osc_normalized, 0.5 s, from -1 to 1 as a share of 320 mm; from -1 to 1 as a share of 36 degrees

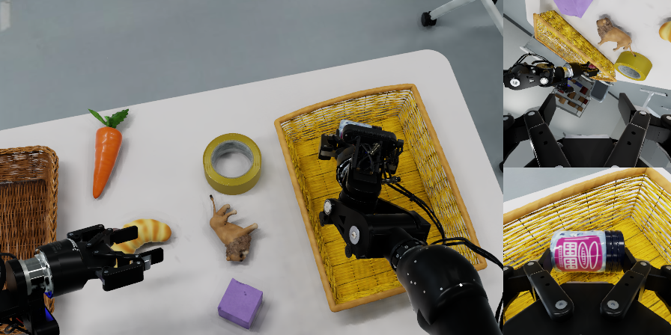R 591 -314 40, 74 -30 -61, -40 -92 -3, 81. L 400 94 196, 25 -87 -42, 72 46 -51, 80. Camera 66 -1 1107, 42 -8 -90, -19 -98 0

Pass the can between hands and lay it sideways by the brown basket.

[-0.094, 0.142, 0.224, -0.049, -0.100, 0.390, 0.08, -0.001, -0.002, 0.001, 0.000, 0.000, 0.000, -0.84]
